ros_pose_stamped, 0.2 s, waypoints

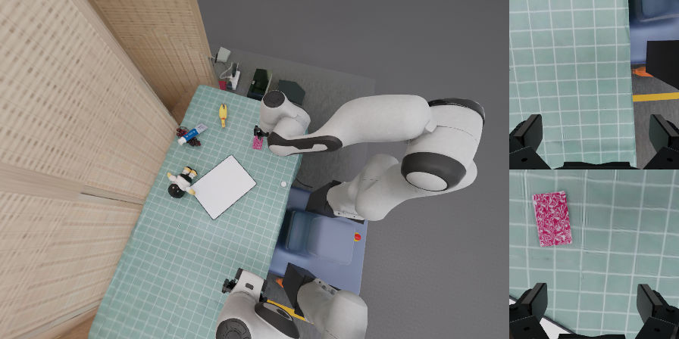R 450 -348 186, -1 -1 -100, -100 -9 1, 72. L 322 247 296, -3 -1 -100, -100 2 3, 85. Camera 368 44 1076, 10 -25 -96, -93 -36 0
right_pose: {position: {x: 0.4497, y: -0.3478, z: 0.1861}, orientation: {x: 0.737, y: -0.676, z: 0.000, w: 0.008}}
right_gripper: {position: 0.0716}
left_pose: {position: {x: 0.3216, y: 0.2468, z: 0.2957}, orientation: {x: 0.700, y: -0.714, z: -0.006, w: 0.015}}
left_gripper: {position: 0.0850}

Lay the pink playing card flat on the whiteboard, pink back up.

right_pose: {position: {x: 0.4792, y: -0.3663, z: 0.1518}, orientation: {x: 0.733, y: -0.680, z: -0.002, w: 0.006}}
right_gripper: {position: 0.0710}
